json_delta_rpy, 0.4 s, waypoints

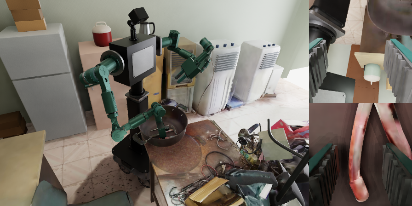R 366 -184 65, 11 18 -98, 71 -70 -4, 34. L 308 84 397, -53 -44 -72, 72 -68 -12, 45. Base. Camera 870 -998 1015, -48 67 -56, 81 58 0

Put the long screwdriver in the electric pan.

{"right": {"position": {"x": 0.0, "y": 1.4, "z": 10.8}, "rotation": {"roll": 0.2, "pitch": -0.1, "yaw": 0.0}, "grip": 0.43}, "left": {"grip": 0.58}}
